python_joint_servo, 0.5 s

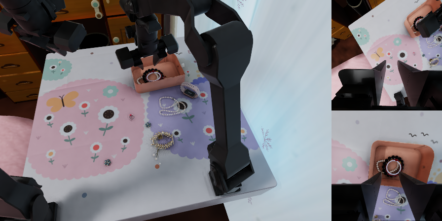R joints 20 114 91 -55 3 7, 399 -91 84, 20 2 -98, 22 -97 3, 39. L joints -16 99 106 -85 0 13, 333 133 233, 20 -6 -98, -49 -87 -5, 26. Camera -112 -52 563, 55 -11 -83, -19 -98 0
right.servo_j([0.355, 1.997, 1.584, -0.967, 0.049, 0.122])
right.gripper.move(0.039)
left.servo_j([-0.283, 1.733, 1.845, -1.477, 0.001, 0.229])
left.gripper.move(0.026)

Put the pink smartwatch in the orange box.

right.servo_j([0.233, 1.827, 1.511, -1.067, -0.047, -0.298])
right.gripper.move(0.038)
left.gripper.move(0.028)
